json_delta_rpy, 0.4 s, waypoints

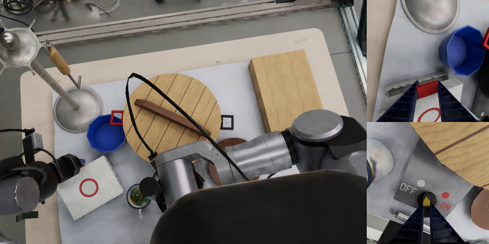R 183 17 63, 0 1 -100, 50 -86 -1, 12. L 313 288 85, 37 -25 -90, 23 -91 35, 35. Camera 140 26 967, 26 -4 -96, -16 -99 0

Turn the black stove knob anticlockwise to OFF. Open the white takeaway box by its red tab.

{"right": {"position": {"x": -0.6, "y": -3.1, "z": -1.2}, "rotation": {"roll": -0.6, "pitch": 0.1, "yaw": 14.5}, "grip": 0.29}, "left": {"position": {"x": -21.4, "y": -9.1, "z": 34.4}, "rotation": {"roll": 6.2, "pitch": -16.6, "yaw": -0.9}, "grip": 0.00}}
